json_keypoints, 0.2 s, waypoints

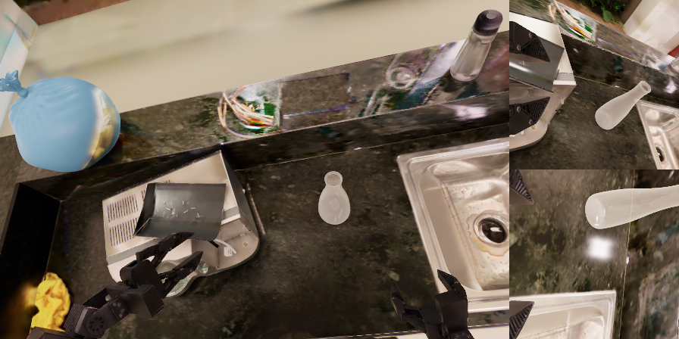R 263 -237 121, 80 10 -59, 14 -99 3, 103. L 351 259 340, 60 -54 -59, -77 -22 -60, 42. Camera 148 -28 1048, 45 16 -88, -8 -97 -22
{"right": {"points": [167.1, -248.0, 192.3, 254.3, -175.6, 119.2, 271.5, -297.4, 122.7]}, "left": {"points": [279.0, 323.4, 410.4, 327.4, 251.9, 321.3, 375.5, 265.4, 358.4]}}

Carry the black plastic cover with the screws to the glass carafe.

{"left": {"points": [293.9, 373.9, 421.6, 337.4, 318.4, 320.8, 380.8, 319.2, 353.8]}}
